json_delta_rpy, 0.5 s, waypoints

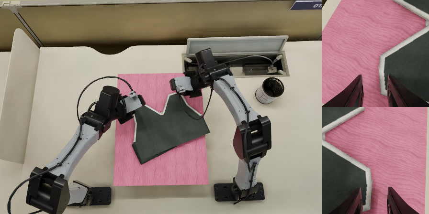R 403 -72 147, 4 67 -75, 95 22 24, 31. L 345 108 149, 46 -50 -73, -86 -45 -24, 31. Camera 9 8 1126, 31 -1 -95, -3 -100 0

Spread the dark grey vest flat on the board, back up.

{"right": {"position": {"x": -2.2, "y": -1.5, "z": -20.2}, "rotation": {"roll": -0.5, "pitch": 1.8, "yaw": -0.8}, "grip": 0.30}, "left": {"position": {"x": 0.4, "y": -2.3, "z": -20.4}, "rotation": {"roll": 0.9, "pitch": 1.5, "yaw": 0.7}, "grip": 0.30}}
